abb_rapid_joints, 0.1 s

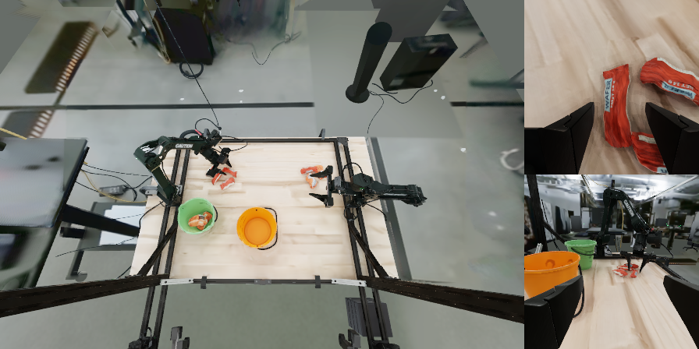R joints -1 0 1 -1 4 -3, 22 -217 195, 10 99 0, 99 -10 4, 80. L joints 52 101 48 -28 36 74, 171 190 23, -28 -55 -79, -90 44 1, 48. Camera -287 -14 1044, 39 2 -92, 0 -100 -1
T_ROB_R: MoveAbsJ [-1.4,0.0,1.2,-1.5,3.6,-2.9], vmax, fine, tool0;
T_ROB_R: g_MoveTo 79.8;
T_ROB_L: MoveAbsJ [52.3,101.1,48.1,-27.6,36.4,74.3], vmax, fine, tool0;
T_ROB_L: g_MoveTo 48.3;

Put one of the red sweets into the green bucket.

T_ROB_L: MoveAbsJ [51.0,102.8,47.2,-24.1,36.0,72.6], vmax, fine, tool0;
T_ROB_L: g_MoveTo 47.4;
